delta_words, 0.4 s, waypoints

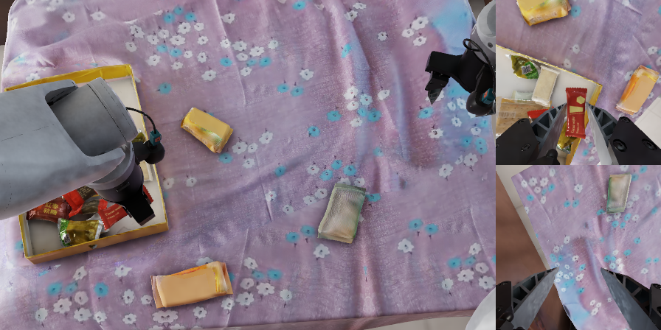R 315 668 371, 0 100 0, -95 0 32, 65. L -183 743 242, -1 100 1, 61 1 -80, 30. Camera 825, 0 93 38, 100 0 0

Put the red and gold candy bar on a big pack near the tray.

R right 0 L right 81 up 1 near 88 cw 19 close 5
